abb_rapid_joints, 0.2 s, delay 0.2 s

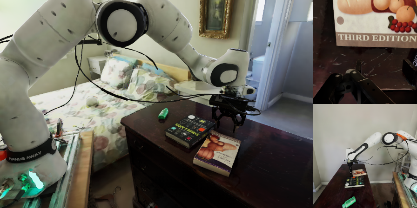R joints 2 54 3 -77 -4 130 -35, 727 64 48, -2 0 -100, -68 73 1, 67. Camera 280 -536 520, 19 88 -43, 97 -24 -6
MoveAbsJ [2.4,53.9,3.3,-76.7,-4.4,130.3,-35.1], vmax, fine, tool0;
g_MoveTo 66.6;

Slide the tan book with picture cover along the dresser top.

MoveAbsJ [0.9,54.5,2.9,-81.1,-4.3,136.4,-34.4], vmax, fine, tool0;
g_MoveTo 66.1;
